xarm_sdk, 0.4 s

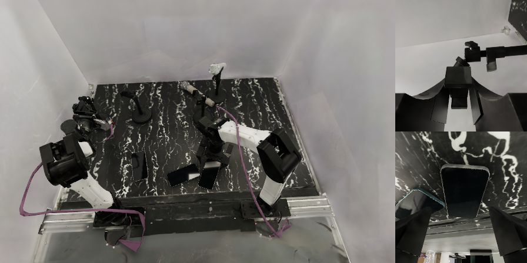R 202 -92 57, 0 3 -100, -38 -92 -2, 91. L 456 479 191, 100 -5 -2, -1 16 -99, 27. Camera -173 -9 928, 53 -3 -85, -5 -100 0
right.set_servo_cartesian([201.9, -92.2, 56.6, -178.6, 0.4, -22.3])
right.set_gripper_position(850)
left.set_servo_cartesian([456.3, 479.2, 190.8, -91.2, 9.3, -92.8])
left.set_gripper_position(251)

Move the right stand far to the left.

right.set_servo_cartesian([199.6, -97.9, 57.9, -180.1, 0.3, -22.4])
left.set_servo_cartesian([460.4, 476.5, 189.6, -91.3, 8.9, -93.9])
left.set_gripper_position(0)
